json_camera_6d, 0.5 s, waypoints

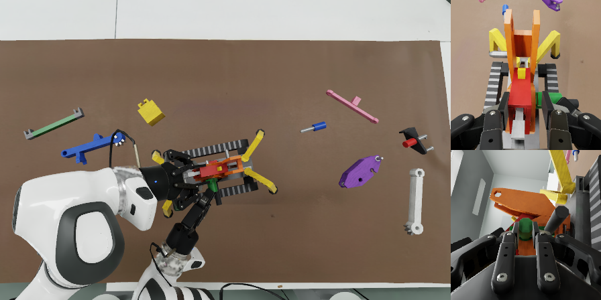R -41 115 608, 52 -86 -1, 16 9 98, 22. L -57 62 572, 71 -7 70, 23 97 -13, 39. Camera 748, 0 -11 -99
{"right": {"position": [-0.041, 0.115, 0.608], "rotation": [0.840, 0.510, -0.186, 0.165, 0.087, 0.983], "gripper": 0.022}, "left": {"position": [-0.057, 0.062, 0.572], "rotation": [0.669, -0.252, -0.700, 0.226, 0.965, -0.131], "gripper": 0.039}}

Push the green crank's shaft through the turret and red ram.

{"right": {"position": [-0.040, 0.112, 0.609], "rotation": [0.841, 0.510, -0.182, 0.160, 0.088, 0.983], "gripper": 0.000}, "left": {"position": [-0.086, 0.064, 0.542], "rotation": [0.674, -0.244, -0.698, 0.227, 0.967, -0.120], "gripper": 0.037}}
